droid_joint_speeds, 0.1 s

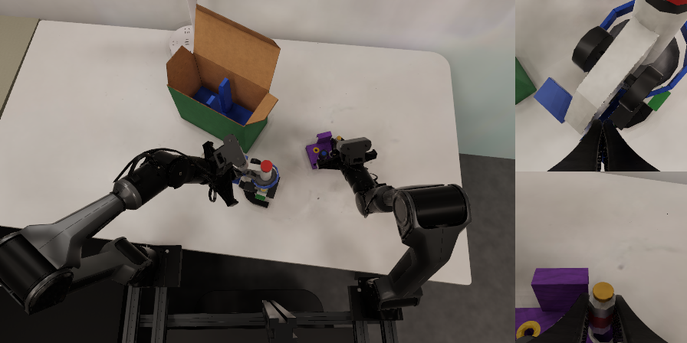R joints 7 109 -27 -7 -55 4, 391 -180 52, 86 30 -41, 31 -95 -3, 15. L joints -33 75 -41 -21 33 42, 234 83 127, 29 -47 -83, -87 -50 -1, 0. Camera -23 2 878, 34 4 -94, 12 -99 0

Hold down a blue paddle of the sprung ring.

[-0.03, 0.14, 0.01, -0.03, -0.15, -0.01, 1.00, 0.00, 0.00, 0.00, 0.00, 0.00, 0.00, 1.00]
